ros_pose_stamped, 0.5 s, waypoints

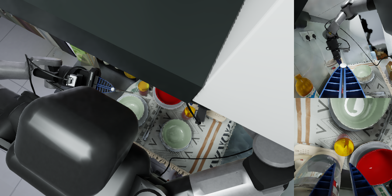R 397 -225 153, -1 0 -100, -26 96 0, 30. L 225 98 329, 19 -97 13, -92 -22 -32, 3. Camera 89 -132 963, 26 15 -96, 50 -87 0
right_pose: {position: {x: 0.3968, y: -0.2249, z: 0.1528}, orientation: {x: 0.133, y: -0.991, z: -0.001, w: 0.003}}
right_gripper: {position: 0.0304}
left_pose: {position: {x: 0.2251, y: 0.0980, z: 0.3286}, orientation: {x: 0.433, y: -0.498, z: 0.650, w: 0.377}}
left_gripper: {position: 0.0030}

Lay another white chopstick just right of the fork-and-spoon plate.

right_pose: {position: {x: 0.3969, y: -0.2250, z: 0.1527}, orientation: {x: 0.133, y: -0.991, z: -0.001, w: 0.003}}
right_gripper: {position: 0.0299}
left_pose: {position: {x: 0.2300, y: 0.0929, z: 0.3383}, orientation: {x: 0.403, y: -0.501, z: 0.696, w: 0.321}}
left_gripper: {position: 0.0000}
